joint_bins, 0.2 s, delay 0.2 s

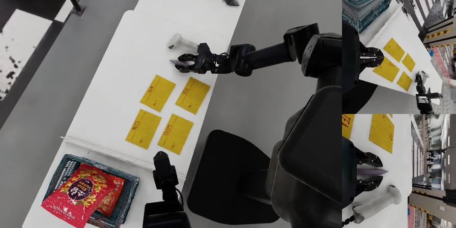R joints 8 -45 28 -72 -51 -16 -7, 425 -429 17, 86 -3 -50, -4 -100 0, 35. L joints -36 57 -70 -123 54 38 9, 351 54 129, 36 -56 -75, -84 -54 0, 0. Camera 287 123 1044, 9 -26 -96, -95 -32 0

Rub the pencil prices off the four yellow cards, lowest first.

133 121 127 116 124 131 123 116 128 128 128 128 128 128 128 0
